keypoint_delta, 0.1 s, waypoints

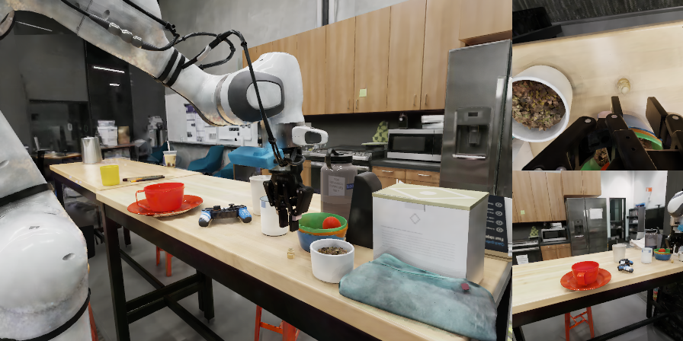R 61 215 623, 4 100 2, -56 0 83, 31. Camera 294, -1 15 99, 100 4 0

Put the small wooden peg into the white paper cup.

R503530503495501503500500495
